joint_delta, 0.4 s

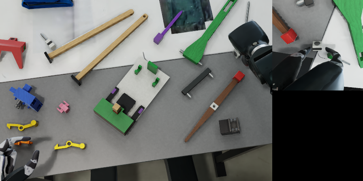R joints -46 -42 36 15 -51 2 43, 547 -307 30, 8 -25 -96, 96 30 0, 38, tips 21 88 174, 22 144 191, 2 93 123, -16 98 125, -34 101 121. L joints 15 29 10 -23 -3 -14 -7, 319 249 160, 46 -88 -7, 76 35 54, 29, tips 12 91 169, 14 141 181, 20 94 118, 37 92 111, 53 94 119. Camera 182 26 1018, 27 -3 -96, -11 -99 0

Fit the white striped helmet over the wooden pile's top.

R504504502515499492485497t500500500i500500500 L500500500500500500500505t500501500i500500500
